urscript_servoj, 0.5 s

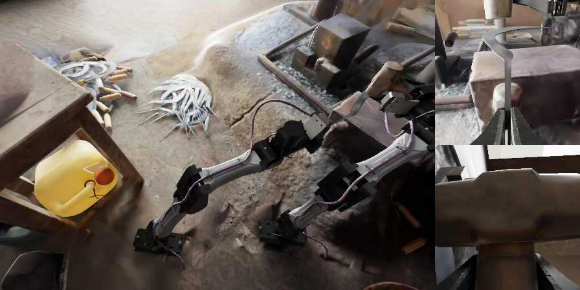R joints -55 102 112 -11 -74 -89, 322 -577 492, 99 13 -1, 1 -3 100, 40. L joints -57 128 123 4 0 0, 256 -370 379, 38 -92 -2, -92 -38 0, 4. Camera -141 17 939, 54 -3 -84, -7 -100 -1
servoj([-0.9661, 1.7842, 1.9613, -0.1953, -1.2877, -1.5532]) # right
rq_move(141) # right
servoj([-0.9942, 2.2294, 2.1402, 0.0701, -0.0066, 0.0010]) # left
rq_move(243) # left

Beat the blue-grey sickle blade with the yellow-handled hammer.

servoj([-0.9657, 1.7865, 1.9694, -0.1937, -1.2787, -1.5481]) # right
rq_move(255) # right
servoj([-0.9988, 2.3337, 2.2826, -0.0464, -0.0088, 0.0058]) # left
rq_move(255) # left
